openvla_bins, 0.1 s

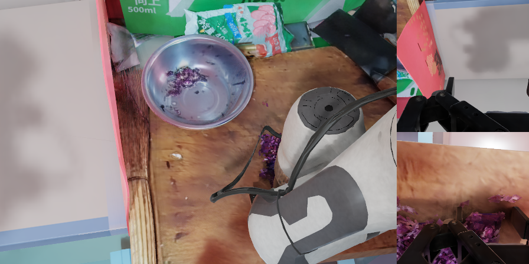R 146 131 1018, 0 46 89, -98 19 -10, 63. L -302 46 616, -2 0 100, -100 8 -2, 87. Camera 969, 0 -47 -88

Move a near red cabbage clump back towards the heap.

128 128 128 128 128 128 180 128 128 128 128 128 128 254
